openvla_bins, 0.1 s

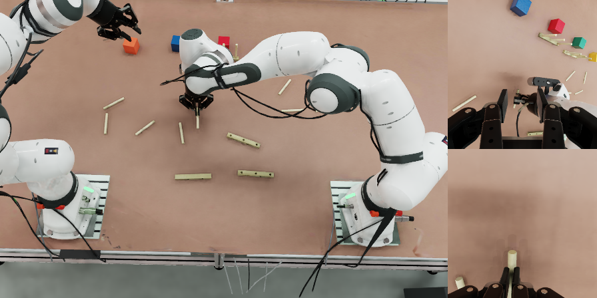R -104 -145 1301, -1 60 80, 100 -3 4, 7. L -294 -373 1077, 46 21 86, 83 -45 -33, 40. Camera 1169, 2 -40 -91

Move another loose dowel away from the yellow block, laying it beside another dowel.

128 129 129 128 128 128 1 128 128 128 128 128 128 118
